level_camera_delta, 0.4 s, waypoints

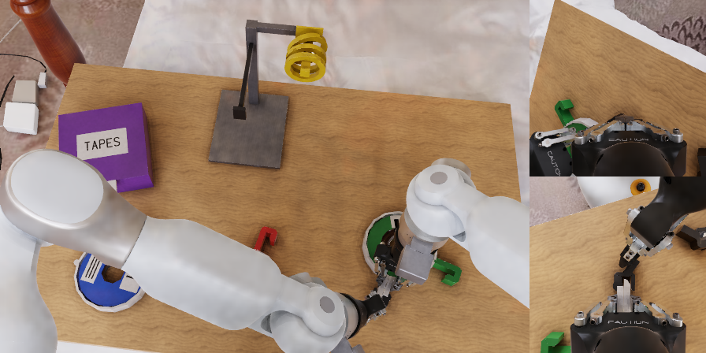R 222 956 245, -8 99 -15, -91 -1 42, 20. L 202 947 197, 49 84 22, -77 54 -35, 0. Camera 1072, 0 90 44, 100 0 0

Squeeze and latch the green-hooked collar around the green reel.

R500491503499500500519 L457457498497501485500
